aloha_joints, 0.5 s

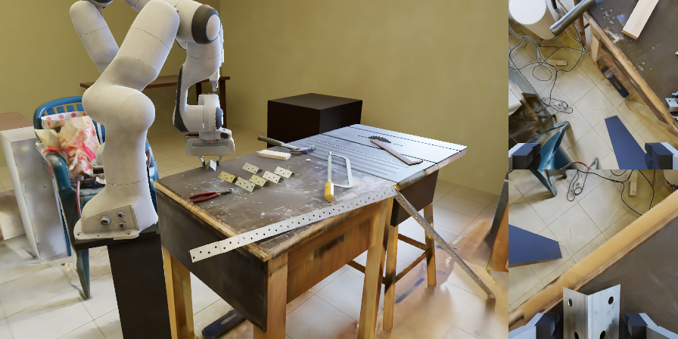R joints 27 35 21 -129 -33 159 45, 319 128 16, -1 0 -100, 97 -25 -1, 46. L joints -2 -20 15 -147 7 128 68, 404 369 290, 0 0 -100, -28 -96 0, 77. Camera 42 -1251 521, 30 88 -36, 95 -32 0
[-0.043, -0.357, 0.261, -2.573, 0.114, 2.226, 1.193, 0.98, 0.463, 0.615, 0.367, -2.246, -0.585, 2.767, 0.784, 0.60]

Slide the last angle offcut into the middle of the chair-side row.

[-0.043, -0.357, 0.261, -2.573, 0.114, 2.226, 1.193, 1.00, 0.460, 0.602, 0.369, -2.256, -0.584, 2.762, 0.783, 0.62]
